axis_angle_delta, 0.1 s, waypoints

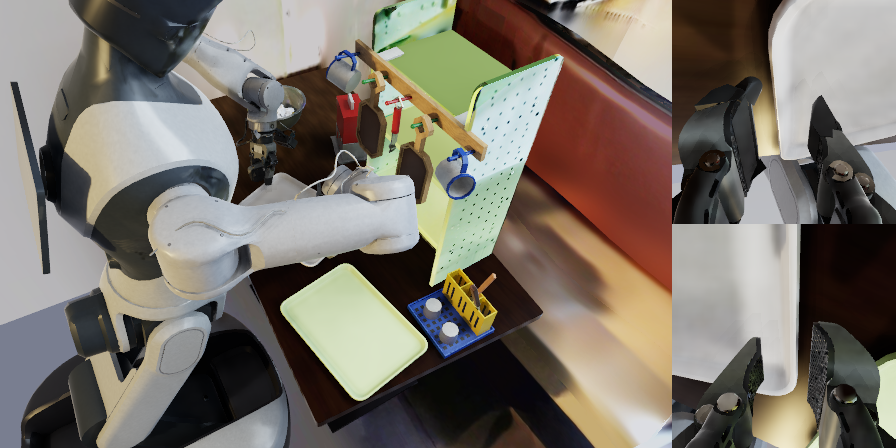R 328 -11 32, -10 22 -97, 38 -89 -24, 26. L 279 293 30, -22 -34 -91, 39 -89 24, 25. Camera -40 -735 1077, 31 57 -76, 88 -47 0

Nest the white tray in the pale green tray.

right position: -0.1 0.2 -1.0; rotation: -0.30 -0.80 0.52 0.2; gripper: 2.6
left position: -0.2 -0.4 -0.8; rotation: -0.97 0.18 0.14 0.1; gripper: 2.5
